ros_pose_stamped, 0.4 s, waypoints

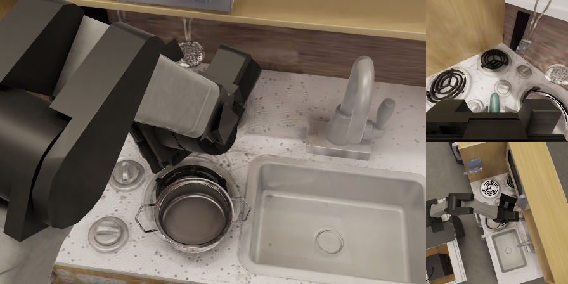R 437 -50 21, 48 63 -62, 80 -60 0, 39. Camera 2 -198 645, 59 9 -80, 15 -99 0
pose: {position: {x: 0.4374, y: -0.0498, z: 0.0210}, orientation: {x: -0.804, y: -0.401, z: -0.393, w: 0.194}}
gripper: {position: 0.0391}

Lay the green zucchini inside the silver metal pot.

pose: {position: {x: 0.4361, y: -0.0461, z: 0.0139}, orientation: {x: -0.812, y: -0.402, z: -0.382, w: 0.181}}
gripper: {position: 0.0404}
